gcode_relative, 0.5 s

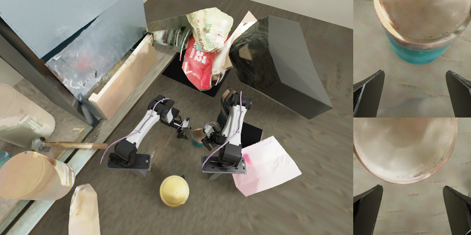R 230 -217 88, 41 48 -78, 78 -62 3, 83. L 297 -75 64, -24 -88 -42, -97 26 1, 83. Camera -189 -18 1234, 46 3 -89, 4 -100 -1

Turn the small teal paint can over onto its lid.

T1 G91 G1 X0.0 Y-0.6 Z-1.6 A0.0 B0.2 C0.0 S82.5
T2 G91 G1 X-1.4 Y-0.9 Z-2.6 A0.1 B0.1 C-0.2 S82.6
